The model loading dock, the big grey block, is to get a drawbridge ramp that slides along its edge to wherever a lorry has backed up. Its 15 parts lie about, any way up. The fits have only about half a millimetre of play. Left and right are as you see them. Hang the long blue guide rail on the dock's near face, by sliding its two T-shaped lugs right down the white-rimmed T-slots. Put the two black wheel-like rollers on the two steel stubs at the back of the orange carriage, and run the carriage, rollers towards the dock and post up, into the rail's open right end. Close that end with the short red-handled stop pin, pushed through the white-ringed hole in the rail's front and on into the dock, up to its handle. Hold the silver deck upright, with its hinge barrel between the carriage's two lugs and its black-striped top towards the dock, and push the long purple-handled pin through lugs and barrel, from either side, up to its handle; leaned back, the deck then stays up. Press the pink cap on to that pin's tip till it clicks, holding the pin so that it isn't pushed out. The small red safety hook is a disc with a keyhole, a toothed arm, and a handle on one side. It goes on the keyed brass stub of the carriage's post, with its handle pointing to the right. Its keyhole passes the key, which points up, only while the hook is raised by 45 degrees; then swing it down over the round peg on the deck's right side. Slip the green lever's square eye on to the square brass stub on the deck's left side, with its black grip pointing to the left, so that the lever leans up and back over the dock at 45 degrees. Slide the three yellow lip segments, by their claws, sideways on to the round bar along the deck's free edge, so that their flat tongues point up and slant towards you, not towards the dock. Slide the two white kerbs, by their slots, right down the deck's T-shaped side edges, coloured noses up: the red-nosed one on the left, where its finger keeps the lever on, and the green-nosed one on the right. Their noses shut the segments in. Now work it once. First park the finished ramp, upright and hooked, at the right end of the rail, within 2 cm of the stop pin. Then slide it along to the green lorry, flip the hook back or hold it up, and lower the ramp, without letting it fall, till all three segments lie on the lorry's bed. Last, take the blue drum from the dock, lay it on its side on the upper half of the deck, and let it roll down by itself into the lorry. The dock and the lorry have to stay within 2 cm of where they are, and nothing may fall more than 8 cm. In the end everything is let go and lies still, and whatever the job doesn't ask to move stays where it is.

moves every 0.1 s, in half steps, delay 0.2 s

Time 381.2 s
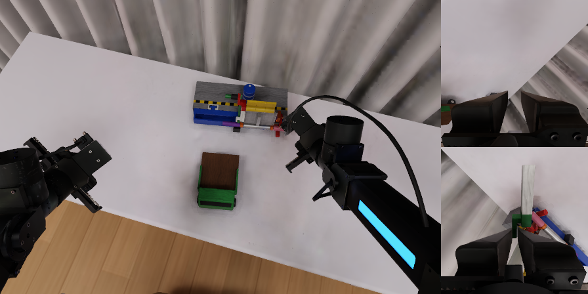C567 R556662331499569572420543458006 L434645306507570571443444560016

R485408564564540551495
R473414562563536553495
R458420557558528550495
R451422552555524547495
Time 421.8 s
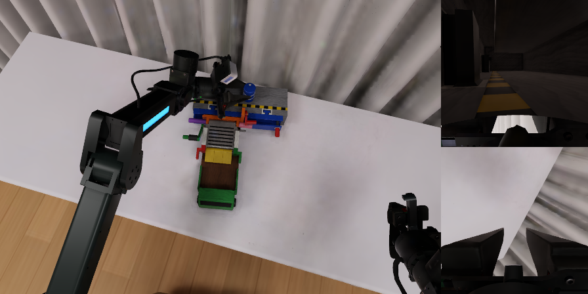C567 R586644280517570569476435572029 L523671364596526509491499600032

L495436495480492502490
L490430492462484505490
L486432488447476508490
L485434483435470510490
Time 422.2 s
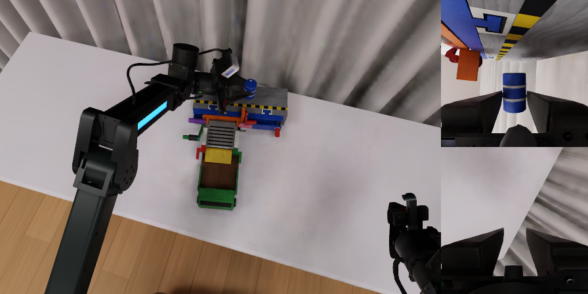C567 R586644280517570569476435572029 L523664363595529510487509599032

L484438481430468509490
L484450479428464509490
L482462479427462512490
L480470481429460511490
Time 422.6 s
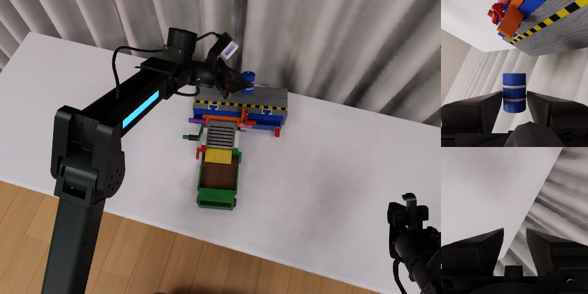C567 R586644280517570569476435572029 L520653360591540513468545584032

L480474481431458513490
L481476483435454512490
L482478481435454512490
L482484481437450512490
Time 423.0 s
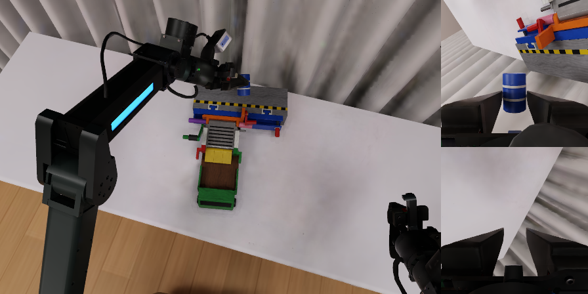C567 R586644280517570569476435572029 L517649356583554514446571545032

L480488481437450514490
L480490481442446515490
L480490481442446515490
L480496479444442516490
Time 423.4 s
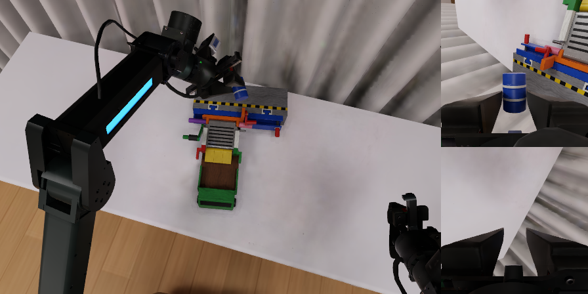C567 R586644280517570569476435572029 L514648352572568513432573496032

L478498480446442518490
L476512478447440520490
L476514480451438521490
L476532478451434523490
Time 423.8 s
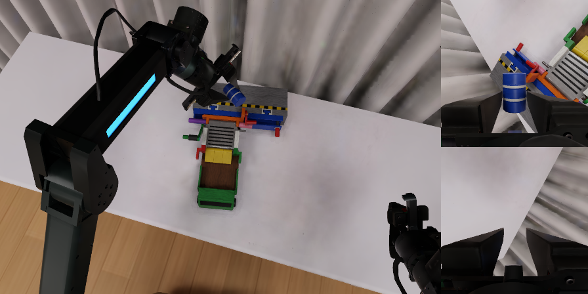C567 R586644280517570569476435572029 L511648347559580511434556450032

L478538478454434525490
L478550480458432526490
L474560478462432527490
L476570482468438526490
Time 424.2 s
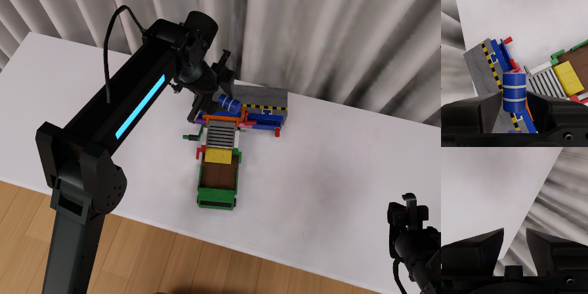C567 R586644280517570569476435572029 L507653343543590505455527415032

L477574484474444523490
L484568493484464515490
L491558504493482507490
L496532511500494502490
